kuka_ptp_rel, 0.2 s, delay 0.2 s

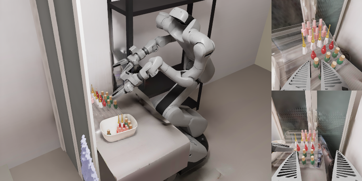R joints -127 4 7 -164 6 -17 5, 344 -264 223, 94 -2 -35, -3 -100 -2, 119. L joints 56 -12 36 -129 57 79 -47, 488 -90 139, 62 -42 -66, -57 -82 -1, 32. Camera 1243 1311 1272, -46 -69 -56, -83 56 0

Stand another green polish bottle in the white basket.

L: PTP_REL {A1 -0.78, A2 -1.10, A3 -0.48, A4 2.00, A5 0.69, A6 -0.01, A7 -0.63}
L: GRIP(33.2)
